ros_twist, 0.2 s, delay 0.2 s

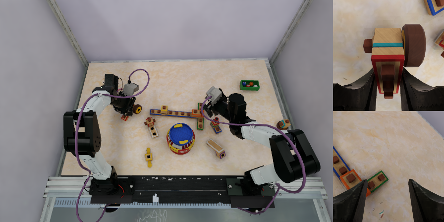R 376 -140 126, 75 59 -29, 66 -68 33, 64. L 359 257 58, 30 -36 -88, -58 -81 13, 31. Camera -157 25 959, 50 4 -87, 1 -100 -4

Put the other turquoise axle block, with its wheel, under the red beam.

right_twist: {linear: {x: 0.006, y: -0.159, z: -0.062}, angular: {x: 0.18, y: 0.32, z: -1.02}}
right_gripper: {position: 0.065}
left_twist: {linear: {x: -0.009, y: -0.002, z: -0.028}, angular: {x: 0.00, y: 0.01, z: 0.00}}
left_gripper: {position: 0.017}
